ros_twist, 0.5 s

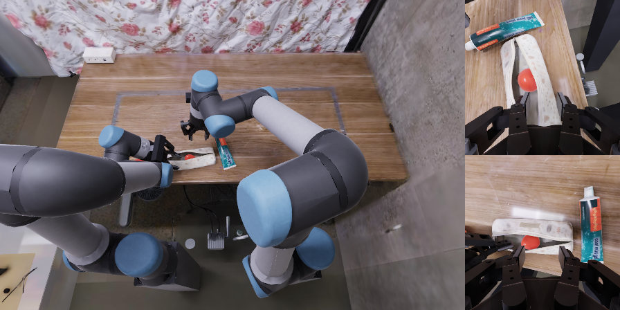R 424 99 146, -3 16 -99, 13 -98 -16, 46. L 365 197 56, 8 -58 -81, -97 13 -19, 37. Camera -119 2 1016, 47 -3 -88, -4 -100 1

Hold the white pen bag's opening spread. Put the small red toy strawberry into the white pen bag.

right_twist: {linear: {x: 0.027, y: -0.027, z: 0.021}, angular: {x: 0.00, y: 0.00, z: 0.00}}
right_gripper: {position: 0.046}
left_twist: {linear: {x: -0.017, y: 0.050, z: 0.110}, angular: {x: 0.00, y: 0.00, z: 0.00}}
left_gripper: {position: 0.039}
